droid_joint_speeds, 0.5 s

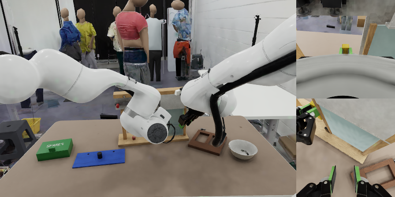R joints 12 -8 13 -143 32 164 -38, 525 -183 128, 43 33 -84, 60 -80 -1, 40. L joints -13 27 -37 -112 109 121 -128, 600 -17 104, 92 8 -38, 9 -100 0, 16. Camera -268 -27 581, 93 1 -37, -1 -100 -4

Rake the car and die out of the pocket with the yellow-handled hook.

[0.00, 0.00, 0.00, 0.00, 0.00, 0.00, 0.00, 0.55, 0.03, -0.09, 0.03, -0.17, 0.01, -0.01, -0.13, 1.00]
